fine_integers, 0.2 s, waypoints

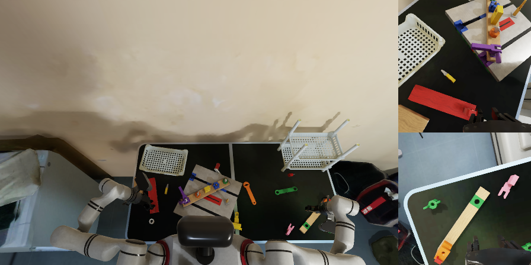R 217 -571 114, 13 -7 -99, 22 97 -4, 42. L 242 264 152, 1 -33 -94, -85 -51 17, 22. Camera -12 21 1329, 50 0 -87, 0 -100 0
21701,-57125,11389,3364,29879,-768,4176,24165,26419,15188,24891,-13704,2502,2241

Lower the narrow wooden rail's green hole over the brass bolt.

21285,-59642,10086,5724,29058,-1340,4300,24111,26413,15181,24769,-13610,2462,2144
